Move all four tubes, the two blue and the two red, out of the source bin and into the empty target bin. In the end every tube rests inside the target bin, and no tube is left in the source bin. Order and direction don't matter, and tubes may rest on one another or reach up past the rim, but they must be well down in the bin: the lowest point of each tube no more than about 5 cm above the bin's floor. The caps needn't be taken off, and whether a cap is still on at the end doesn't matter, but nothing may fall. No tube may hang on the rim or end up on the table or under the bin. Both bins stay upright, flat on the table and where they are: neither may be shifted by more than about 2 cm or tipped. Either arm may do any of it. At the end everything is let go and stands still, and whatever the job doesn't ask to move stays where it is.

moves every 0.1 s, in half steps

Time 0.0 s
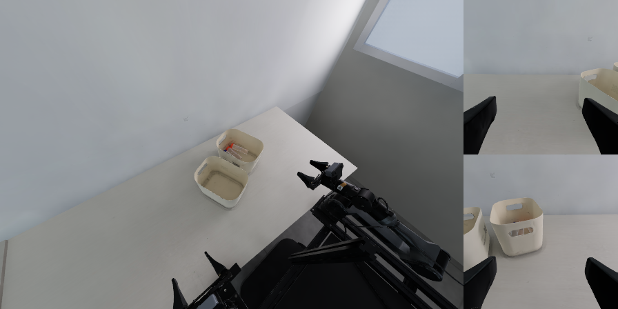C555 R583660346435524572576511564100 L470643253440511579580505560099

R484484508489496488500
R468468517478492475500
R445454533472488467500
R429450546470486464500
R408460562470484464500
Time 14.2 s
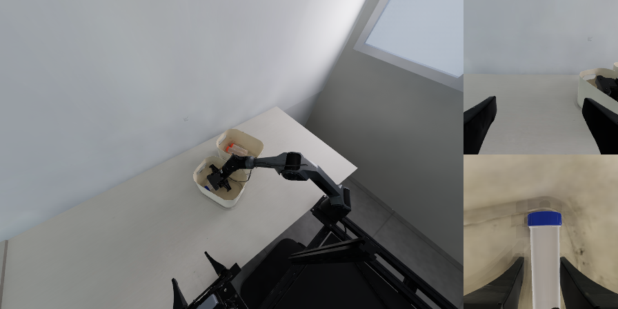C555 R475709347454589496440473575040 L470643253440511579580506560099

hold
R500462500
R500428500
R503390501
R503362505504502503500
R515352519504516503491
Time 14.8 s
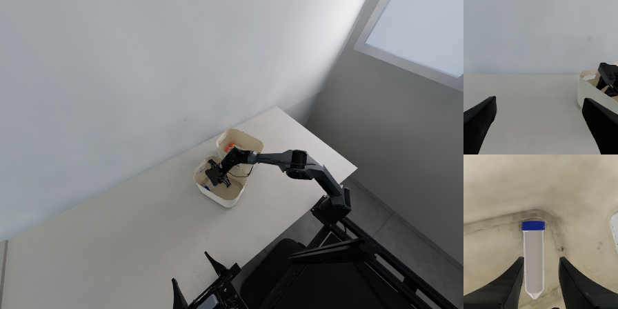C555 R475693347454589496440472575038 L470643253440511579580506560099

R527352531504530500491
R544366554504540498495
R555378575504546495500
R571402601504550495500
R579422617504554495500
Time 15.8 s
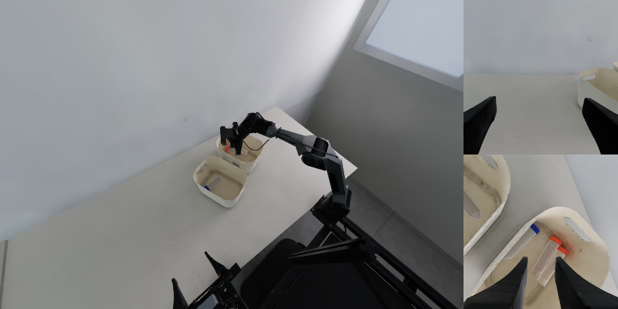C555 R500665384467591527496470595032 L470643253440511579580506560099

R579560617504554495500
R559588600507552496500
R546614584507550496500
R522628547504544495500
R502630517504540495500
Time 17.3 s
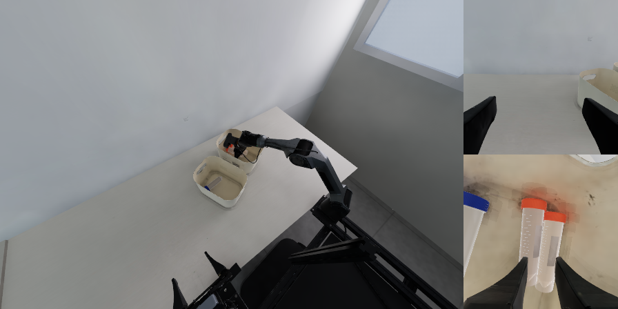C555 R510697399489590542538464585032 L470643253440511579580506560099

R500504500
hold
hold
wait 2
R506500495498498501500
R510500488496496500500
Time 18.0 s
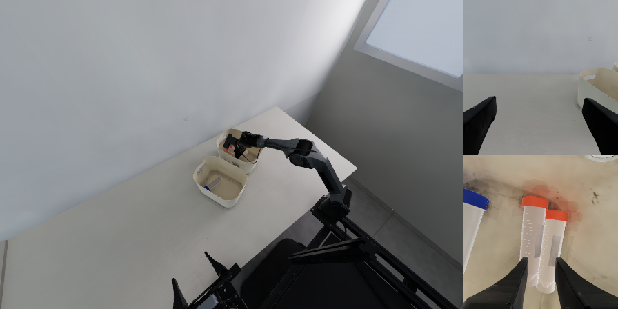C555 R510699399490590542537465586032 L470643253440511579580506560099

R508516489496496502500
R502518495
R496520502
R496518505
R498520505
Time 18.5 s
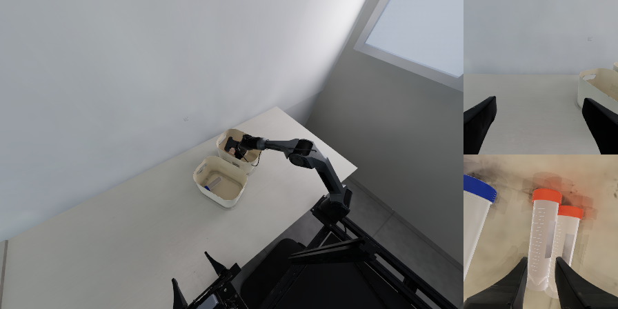C555 R510703397488591541536466587032 L470643253440511579580506560099

R502522504
R504516503
R504514503
R502514504
R502516504
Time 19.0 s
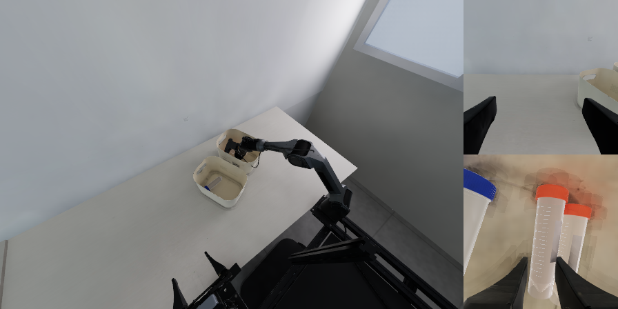C555 R510706397487590541536466587032 L470643253440511579580506560099

R502516504
R504512503497502499506
R504510500497502499506
R504508500
hold
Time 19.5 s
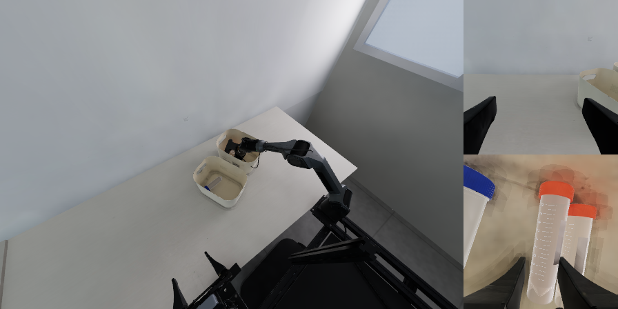C555 R510708398488590541536466587037 L470643253440511579580506560099

hold
hold
hold
hold
R503500501500500500475
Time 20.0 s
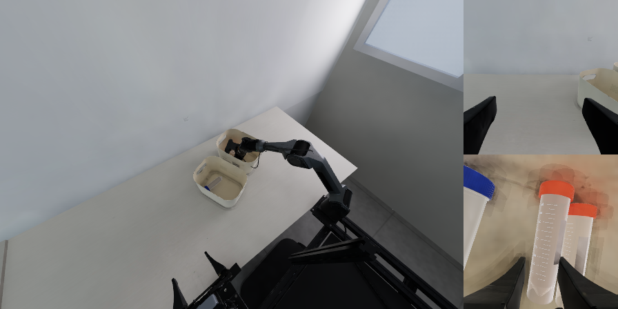C555 R511708398488591540537466587034 L470643253440511579580506560099

R501500502500500500475
R500500500502498499483
R499500498501498497485
R498500496500498500485
R499500498500498500485
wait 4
R501478497
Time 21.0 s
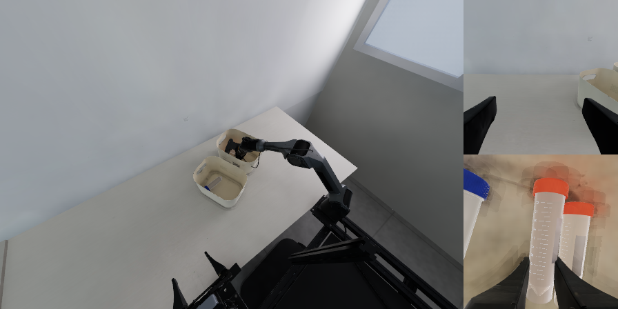C555 R511708398488591540537466587028 L470643253440511579580506560099

R503456496
R507436496
R509420495
R512410496501500502490
R512408496501498502490
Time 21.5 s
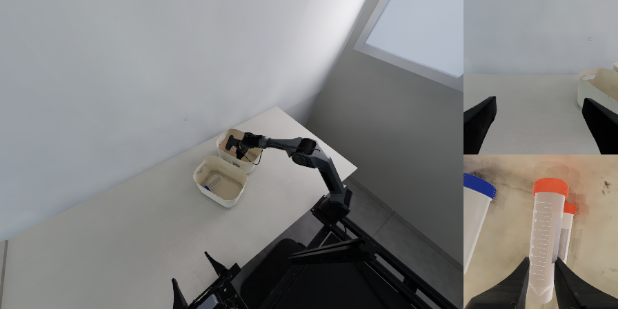C555 R512698397488591540535466588028 L470643253440511579580506560099

R511400499502490499490
R508392503502482499490
R505370504504474503490
R503352505505466504490
R482360466508460507490
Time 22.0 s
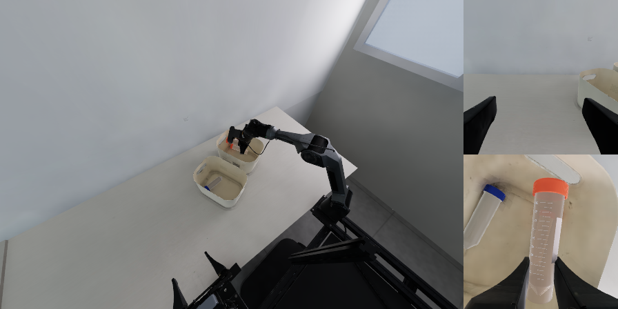C555 R513680396483591538521466592028 L470643253440511579580506560099

R463378425509454509490
R444402394513452511490
R437420375515450510490
R431434373516450510490
R429438377517450511490
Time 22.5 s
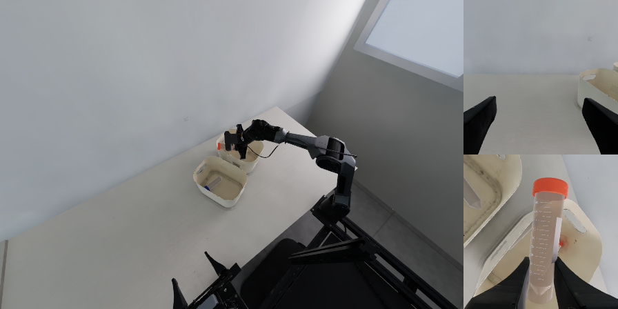C555 R502661374465587535487459590028 L470643253440511579580506560099

R428456375514448506490
R428474375514448502490
R436520391510450493490
R444558410505452488490
R459598447500454482490
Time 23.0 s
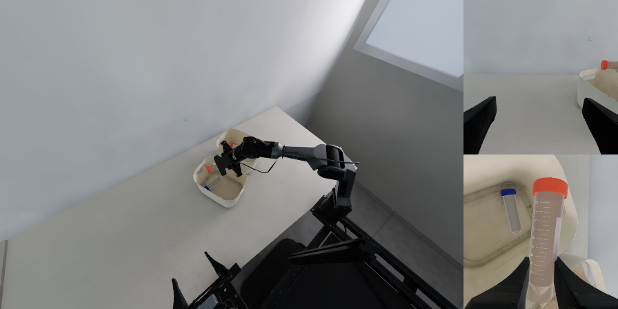C555 R491662352458586527456454577027 L470643253440511579580506560099

R473620478494456476490
R486630494493458474490
R491634500491460475490
R496620500493466483490
R497608499493474490490
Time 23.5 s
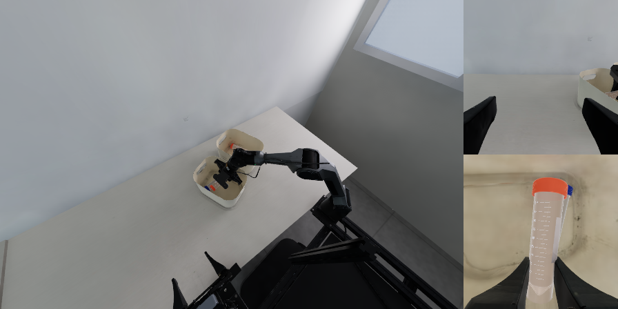C555 R489693348471595509425471560027 L470643253440511579580506560099

R494582501496486497490
R494568501
R493540504
R493516504
R493500504
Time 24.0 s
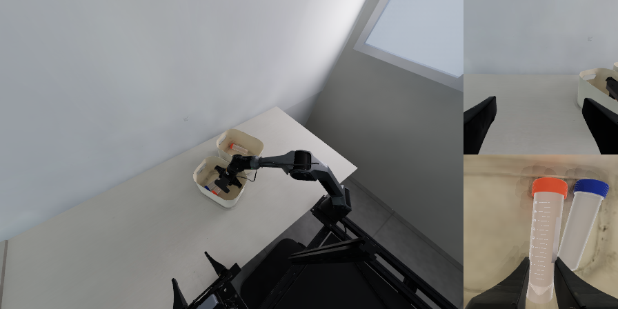C555 R489705348472596507422473556027 L470643253440511579580506560099

R495496503
R495496503500502504514
R495496503499502503512
R497496504499502503508
R497496504
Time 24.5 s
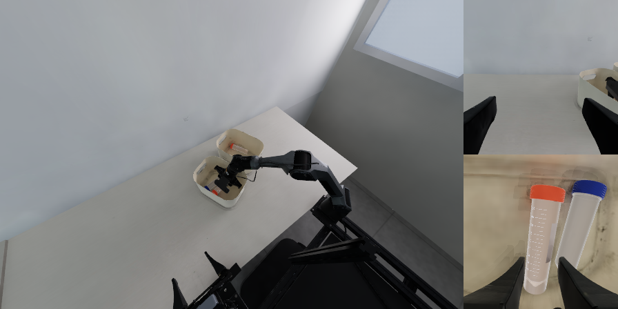C555 R489705348472596507422473557038 L470643253440511579580506560099

R497496504
R499496503
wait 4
R494462501499508503500
R489426501498516505500
R482392500497530508500
R477376499497542511500
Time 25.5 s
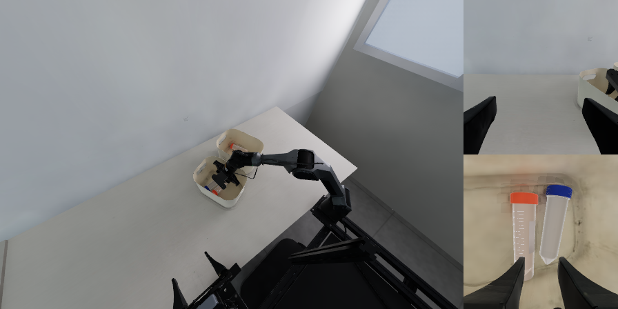C555 R486694349468594509431470566038 L470643253440511579580506560099

R487376498498550513540
R499382494496552513540
R512394510496552513540
R517402527496552513524
R524420551496552513511
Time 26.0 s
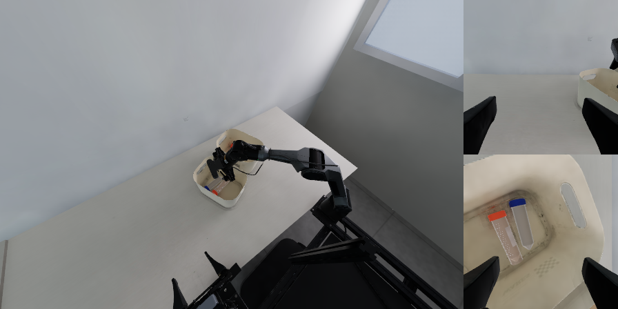C555 R484673350463591518458466584093 L470643253440511579580506560099

R529432568496554513500
R535442583496554513500
R537448587496554513500
R537454589496554513500
R537458589496554513500
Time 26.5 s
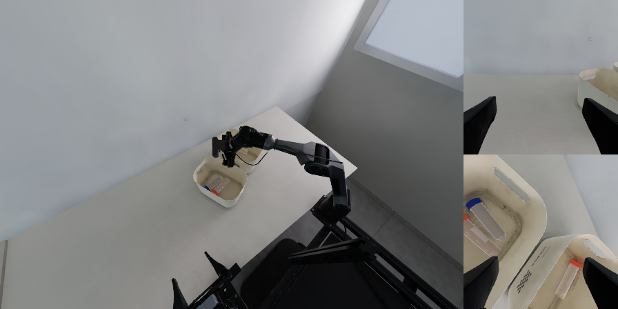C555 R490662367462588530499467594095 L470643253440511579580506560099

R538464591496554513500
R541470591493554513500
R540484594492554511500
R540496594491556509500
R540520594490556507500
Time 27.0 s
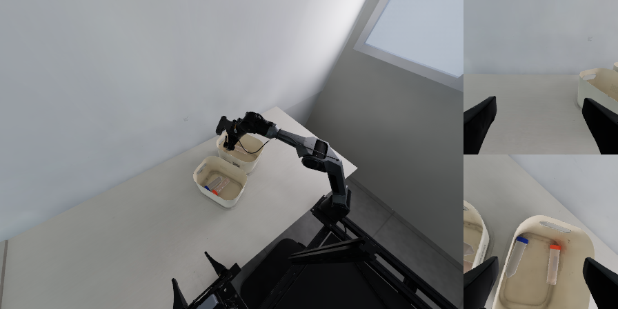C555 R496656386465585540537473589095 L470643253440511579580506560099

R540536594489556506500
R536558585489554506500
R531576576491554505500
R524596555491554505500
R512608541492554506500
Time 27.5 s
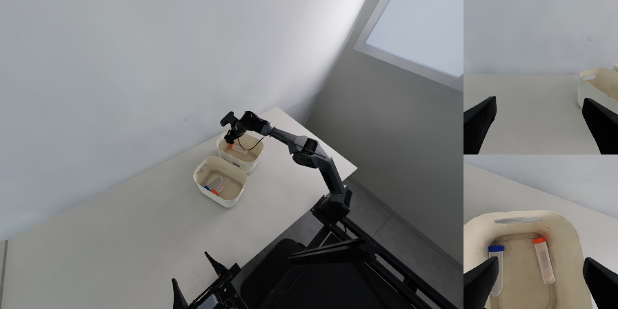C555 R502668401478587545569482570095 L470643253440511579580506560099

R505610527495550507500
R502610517494546505500
R501604511497536504500
R500596509499530503500
R498586505500516500500
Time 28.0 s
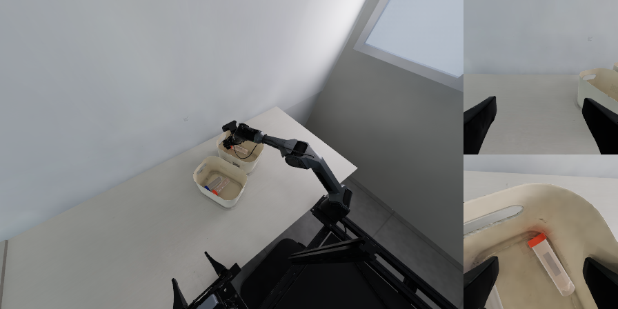C555 R504688405487587547587488547095 L470643253440511579580506560099

R496580502500508500500
R497556499
R499532498
R501516497
R502508499
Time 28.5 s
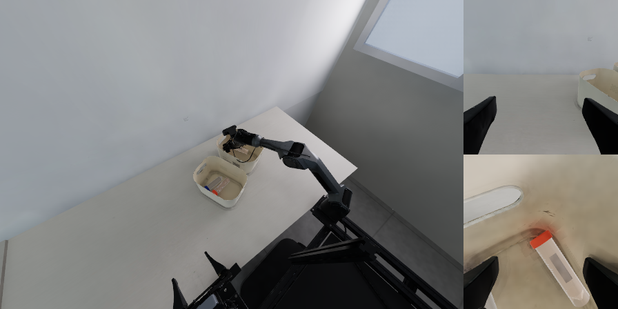C555 R503696405487587547589489545095 L470643253440511579580506560099

R501508497
R501508497
R502508499
R502508499
R502506499
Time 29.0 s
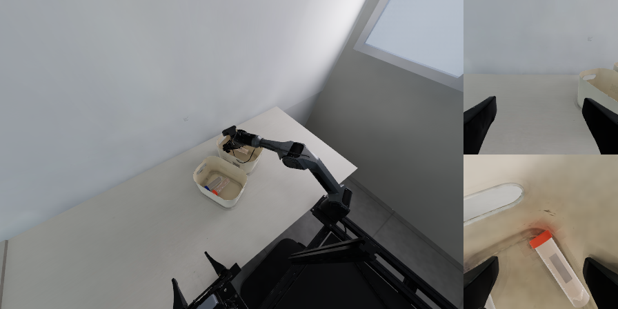C555 R503696405488587548588487545095 L470643253440511579580506560099

R502504499
hold
hold
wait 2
R494528501505490497500
R488558502512482496500
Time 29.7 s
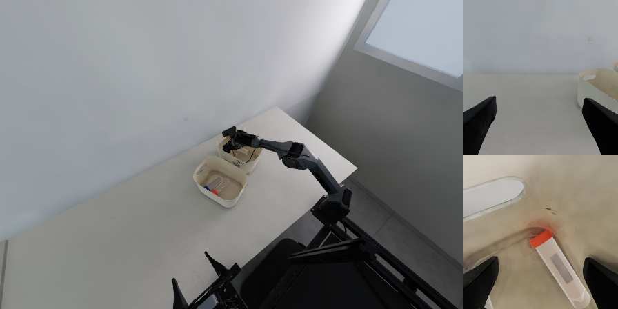C555 R504697405488587548588487546095 L470643253440511579580506560099

R488558504512482496500
R492548502505490497500
R495530503
R495512503
R495502503
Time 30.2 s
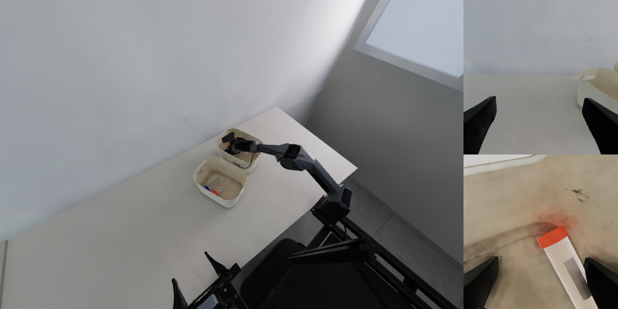C555 R503707405487585550584482552095 L470643253440511579580506560099

R496500500
R496500500
R505498493496504502487
R513498486492510502487
R521496480489514501480
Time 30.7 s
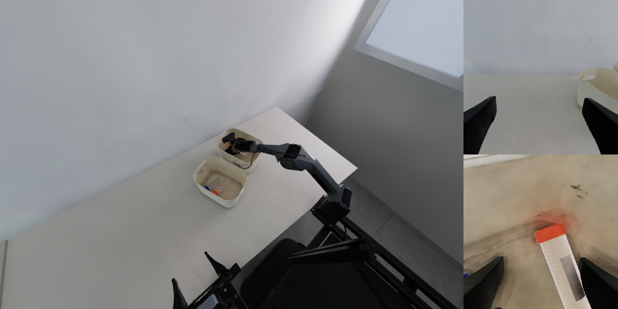C555 R504708405488586550585483550080 L470643253440511579580506560099

R525494474485518501486
R526486473484520499481
R526484473484520499487
R528484472486520498480
R525484475487516500486
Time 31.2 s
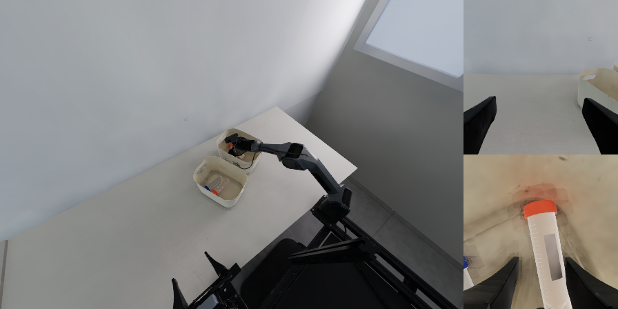C555 R508708400493590543590487542048 L470643253440511579580506560099

R521484480488514499493
R513472486491510500500
R509460491496506500500
R506462495
R502468499
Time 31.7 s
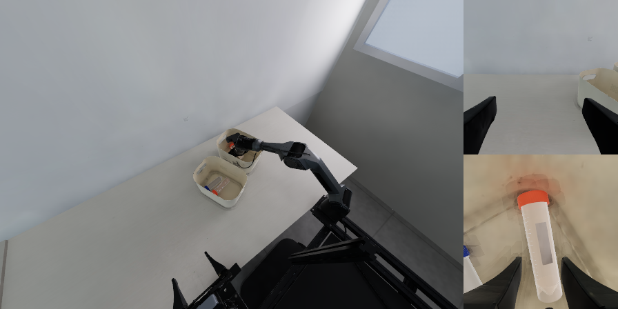C555 R510706398496592540592488538045 L470643253440511579580506560099

R500476500
R502482499
R502482499
R499482498
R500484500
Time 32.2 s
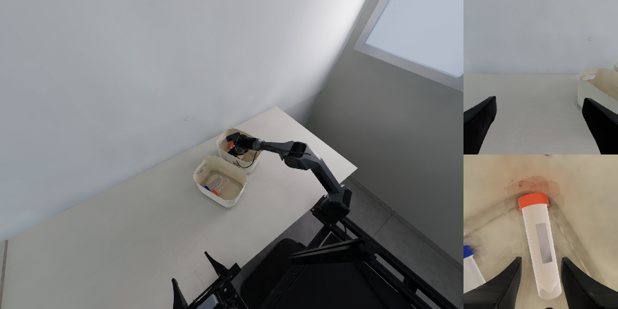C555 R510704398495592540592489538045 L470643253440511579580506560099

R500488500
R500492500
hold
hold
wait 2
R505498509496492493500
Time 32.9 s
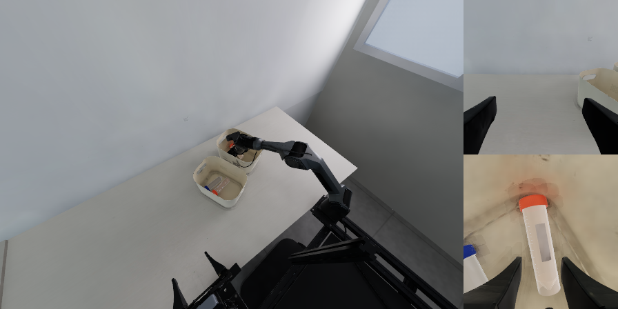C555 R509702398495592540592489538045 L470643253440511579580506560099

R507498514492482484500
R507512514493484486500
R510534506494492489500
R509544500496498493500
R504544498
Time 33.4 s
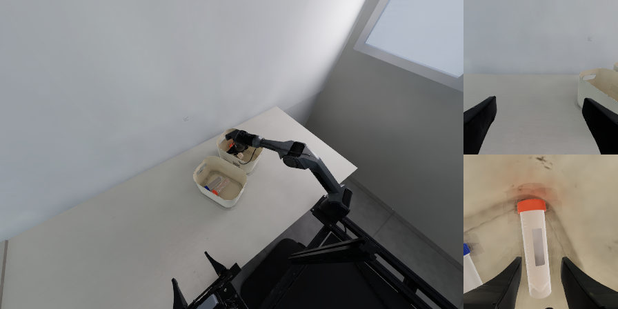C555 R510702400498593536588485545045 L470643253440511579580506560099

R502540499
R500534500
R502534499
R502538499
R502536499
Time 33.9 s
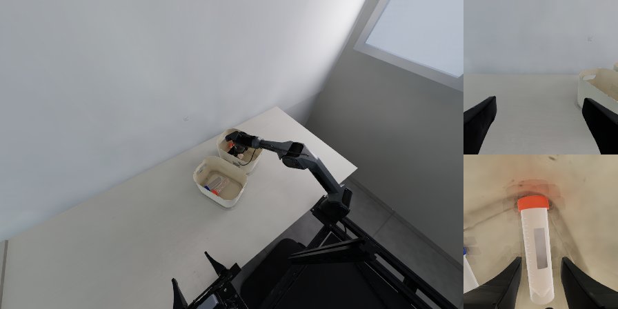C555 R510705399498593536588485545045 L470643253440511579580506560099

R502530499
R504526498
R502524499
R503522501
R503522501499500498468
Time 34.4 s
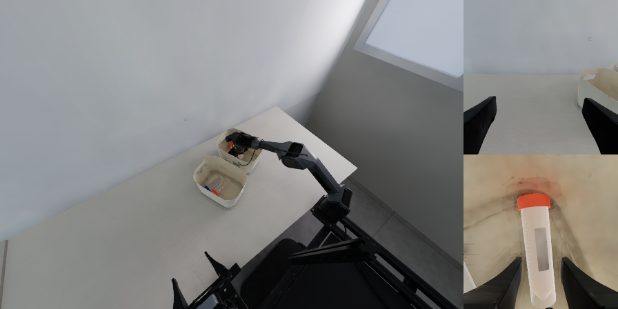C555 R510707399498593536588485545038 L470643253440511579580506560099

R502518499499500498468
R502512499499500498481
R504512498499500498484
R504512498499500498484
R504510498499500498484
R504510498
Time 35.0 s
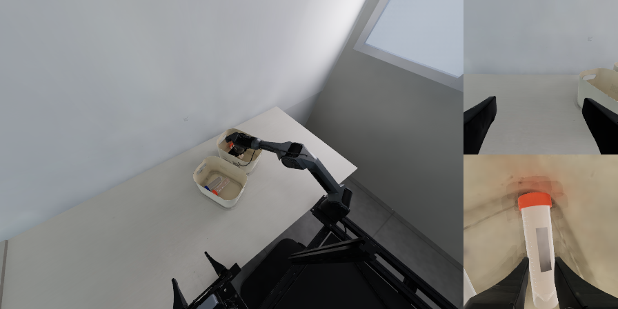C555 R510707400498593536588484545029 L470643253440511579580506560099

R503510496
R503510496
R502508499
R504508498
R503508496
R501508497
R502508499
R505484497
R506464495
R511440492
R516418487
R514392484500502509490
R509376482503504519490
R498366479505506531490
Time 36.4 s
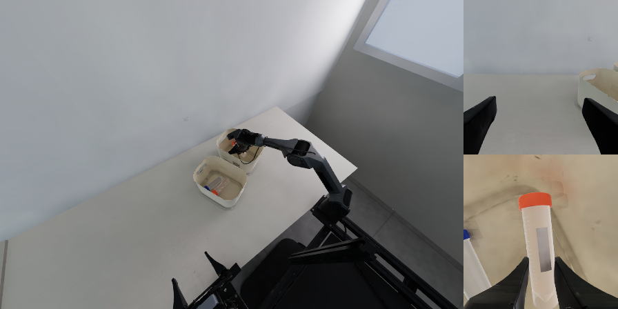C555 R514696396497594535589486544029 L470643253440511579580506560099

R486360478507506539490
R470346464506508551490
R460334449506510558490
R446336427501510558490
R434346408497510554490
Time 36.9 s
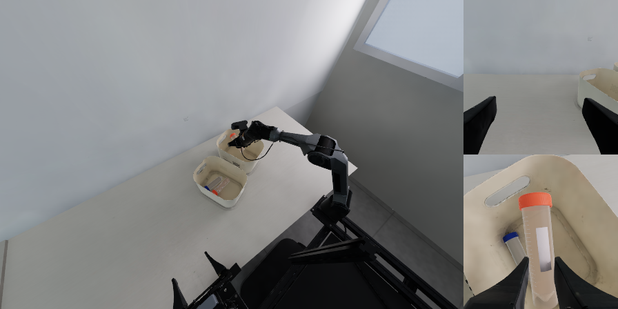C555 R510675389475589538592509538029 L470643253440511579580506560099

R424368389492508545490
R420386377487508536490
R416412370483510527490
R418428365478512523490
R420468366476512515490
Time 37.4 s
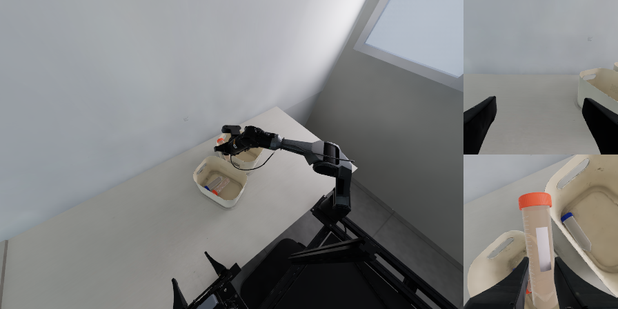C555 R490659363458585532590534528029 L470643253440511579580506560099

R425506370473512509490
R435550385474512507490
R444574403476512506490
R458596432480512508490
R466610457484510513490
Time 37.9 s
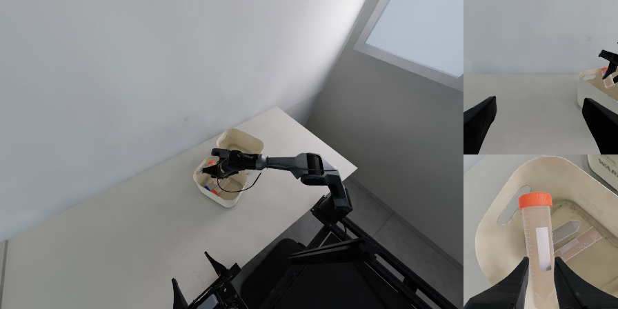C555 R479677342460589522591538515029 L470643253440511579580506560099

R477608478490506512490
R481598490497502511490
R485568497500500509490
R484544499502498508490
R485508501502498508490
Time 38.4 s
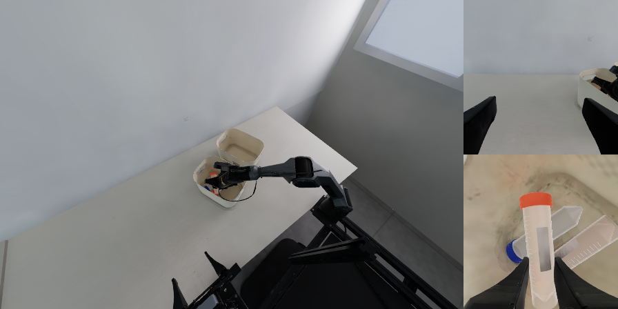C555 R478699341458589520591540510029 L470643253440511579580506560099

R487486500502498508490
R493488499
R495490498
R496490497501498502514
R496490497501500502510
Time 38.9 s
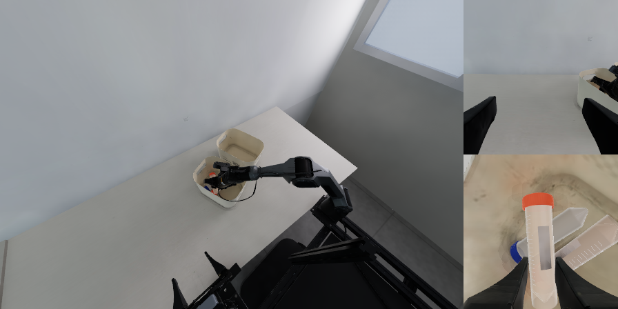C555 R478699341457588520590542511035 L470643253440511579580506560099

R497490499501500502507
R496484500
R496484500
R496486500
R496486500
